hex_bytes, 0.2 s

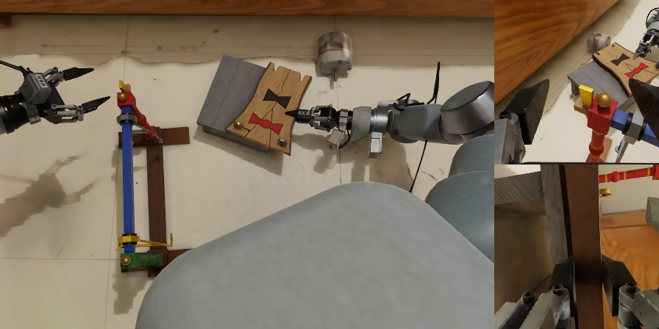R 112 1082 371, -98 17 15, -15 -98 10, 21. L -300 817 345, 78 38 49, 53 1 -85, 69. Camera 1203, 0 98 22, 100 0 0

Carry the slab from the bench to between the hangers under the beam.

7FD84D7FE7FD8007EDFFF8008008008008008004FC
